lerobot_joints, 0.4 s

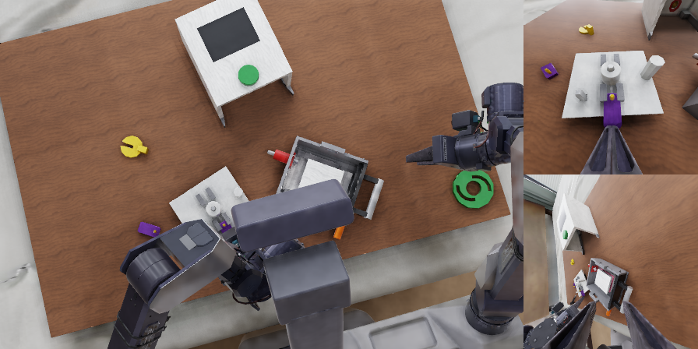R joints -20 84 -41 23 51 -2, 253 -288 190, 18 66 -73, -21 -70 -68, 33. L joints -64 124 -49 -7 51 -71, 208 70 60, 47 13 -87, 26 -96 0, 0. Camera 136 39 1342, 15 -4 -99, -28 -96 0
{"right_j1.pos": -19.5, "right_j2.pos": 83.8, "right_j3.pos": -41.0, "right_j4.pos": 23.4, "right_j5.pos": 50.6, "right_j6.pos": -2.0, "right_grip.pos": 35, "left_j1.pos": -64.2, "left_j2.pos": 124.1, "left_j3.pos": -48.8, "left_j4.pos": -7.2, "left_j5.pos": 50.9, "left_j6.pos": -70.8, "left_grip.pos": 0}

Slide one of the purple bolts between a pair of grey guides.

{"right_j1.pos": -19.5, "right_j2.pos": 83.8, "right_j3.pos": -41.0, "right_j4.pos": 23.4, "right_j5.pos": 50.6, "right_j6.pos": -2.0, "right_grip.pos": 35, "left_j1.pos": -61.7, "left_j2.pos": 122.7, "left_j3.pos": -48.6, "left_j4.pos": -8.7, "left_j5.pos": 50.0, "left_j6.pos": -68.1, "left_grip.pos": 0}
